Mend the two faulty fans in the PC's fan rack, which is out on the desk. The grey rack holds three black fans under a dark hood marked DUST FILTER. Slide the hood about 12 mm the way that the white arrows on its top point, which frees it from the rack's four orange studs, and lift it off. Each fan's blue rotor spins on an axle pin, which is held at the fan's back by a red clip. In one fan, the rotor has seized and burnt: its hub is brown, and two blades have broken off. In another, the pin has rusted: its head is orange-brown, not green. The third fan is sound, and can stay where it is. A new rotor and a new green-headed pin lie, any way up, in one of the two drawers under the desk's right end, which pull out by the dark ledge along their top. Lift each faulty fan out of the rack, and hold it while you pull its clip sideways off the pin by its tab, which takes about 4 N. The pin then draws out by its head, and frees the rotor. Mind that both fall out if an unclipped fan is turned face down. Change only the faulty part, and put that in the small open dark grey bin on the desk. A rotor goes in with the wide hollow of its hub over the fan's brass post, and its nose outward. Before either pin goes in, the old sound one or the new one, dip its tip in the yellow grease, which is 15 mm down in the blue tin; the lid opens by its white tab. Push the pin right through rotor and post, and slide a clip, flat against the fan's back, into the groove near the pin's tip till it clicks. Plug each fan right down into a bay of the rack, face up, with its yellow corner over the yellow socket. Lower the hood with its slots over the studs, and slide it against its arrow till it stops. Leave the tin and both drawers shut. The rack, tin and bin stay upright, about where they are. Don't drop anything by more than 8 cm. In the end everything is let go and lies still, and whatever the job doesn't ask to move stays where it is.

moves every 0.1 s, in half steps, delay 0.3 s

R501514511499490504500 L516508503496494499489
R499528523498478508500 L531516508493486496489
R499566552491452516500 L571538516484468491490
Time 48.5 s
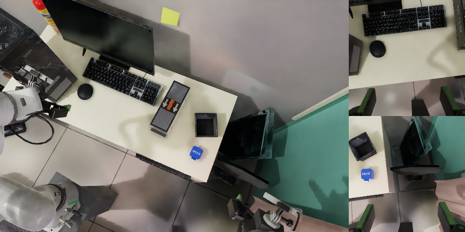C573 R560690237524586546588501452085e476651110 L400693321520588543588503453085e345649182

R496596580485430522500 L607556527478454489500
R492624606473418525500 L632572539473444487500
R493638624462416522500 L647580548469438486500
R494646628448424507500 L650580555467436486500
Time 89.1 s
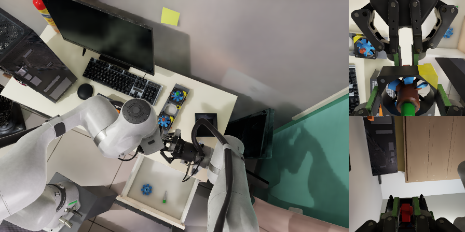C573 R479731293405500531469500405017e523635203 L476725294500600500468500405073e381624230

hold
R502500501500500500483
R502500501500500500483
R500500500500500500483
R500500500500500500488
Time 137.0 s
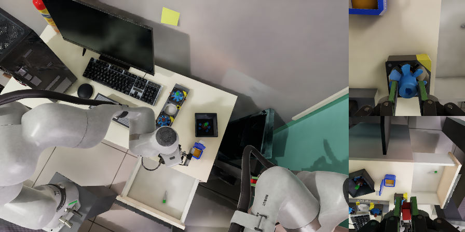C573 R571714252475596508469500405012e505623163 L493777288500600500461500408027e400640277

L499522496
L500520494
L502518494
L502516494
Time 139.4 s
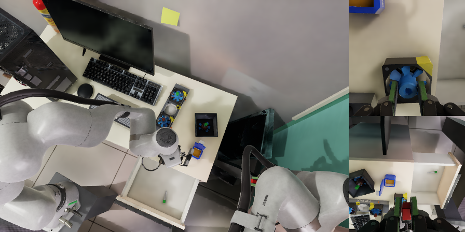C573 R571714252475596508469500405012e505623163 L492781288500600499461499408027e401642278

L496480501
L496462501
L496444501
L492430500
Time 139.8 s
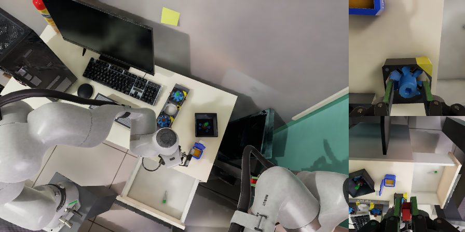C573 R571714252475596508469500405012e505623163 L493780288500600500461500408039e401642278

L485438500
L484452499
L480472496495504503500
L481488494495504503500
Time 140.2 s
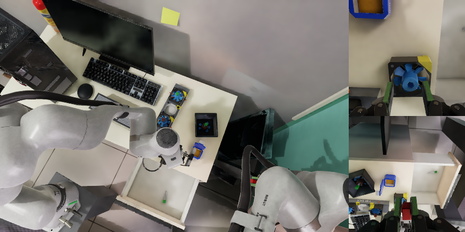C573 R571714252475596508469500405012e505623163 L495772288501600502462502407040e399639275

L480498492492504504500
L480502492492504504500
L480502490492504504500
L482502490493504502500
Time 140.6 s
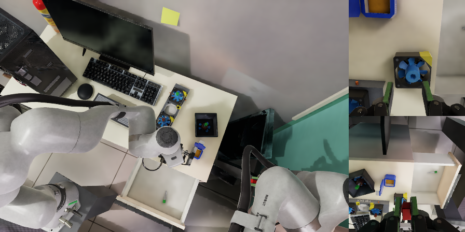C573 R571714252475596508469500405012e505623163 L495769289501600503462503407040e398637272

L483500493495502503500
L489500496
L492498498
L496496499
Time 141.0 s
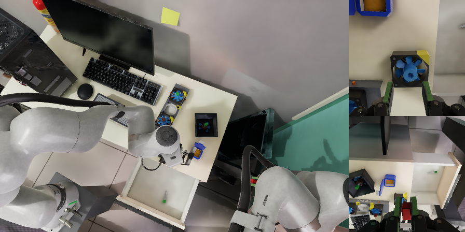C573 R571714252475596508469500405012e505623163 L494769288500600501461501408040e397637272

L498496499
hold
hold
hold
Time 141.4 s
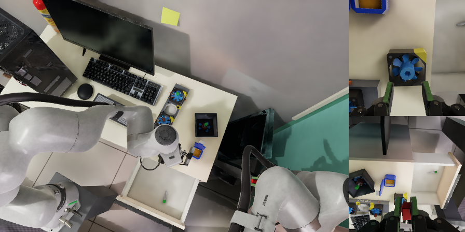C573 R571714252475596508469500405012e505623163 L492769288500600500461500408040e397637272

hold
hold
hold
L502482501
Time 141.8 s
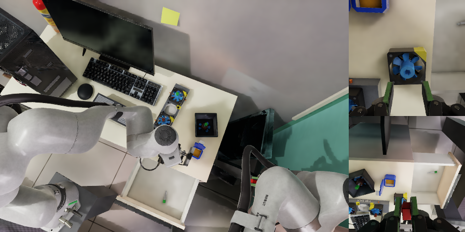C573 R571714252475596508469500405012e505623163 L492769288500600500461500408040e397636271

L504462501
L531430522500494500495
L559406547503488499495
L602422578503482499495
L634450596501476498500
L657484603496468499500
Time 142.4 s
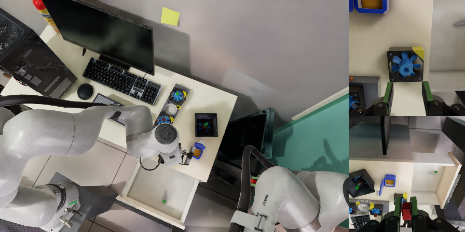C573 R571714252475596508469500405012e505623163 L494762289499600500464500407035e396635270

L670518607494466500500
L673542610493464502500
L670554613493464502500
L652570606495468503500
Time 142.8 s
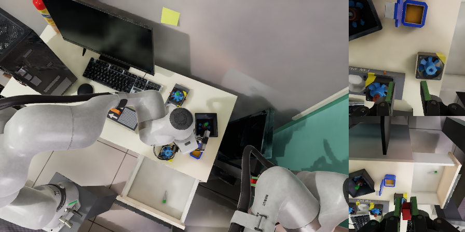C573 R571714252475596508469500405012e505623163 L510749302501600503474503403035e402641274

L631578597499470504500e632670533
L594592575501476504500e605642518
L562600557503482505500
L535590536503488505500
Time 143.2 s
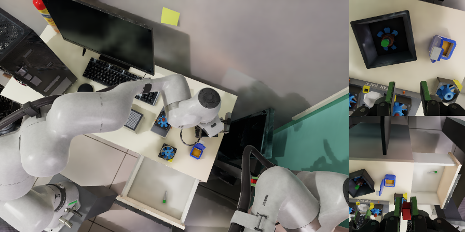C573 R571714252475596508469500405012e505623163 L531752315502600499487499401035e417657282

L517578526505490506500
L507558523505490506500
L505544525507492504500
L504538522507492504500
